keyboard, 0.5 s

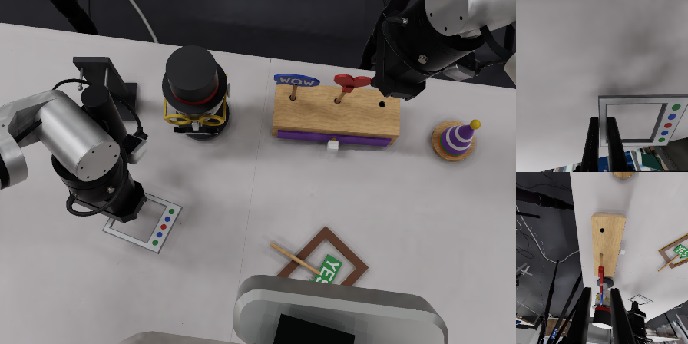R 179 716 336, -27 96 8, -8 6 -99, 24. L -241 874 155, 1 97 -23, 92 -10 -37, 9. Camera 934, 0 97 24, 100 0 0

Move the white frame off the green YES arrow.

L> a124 r1 w50 i10 e23 l2 x9
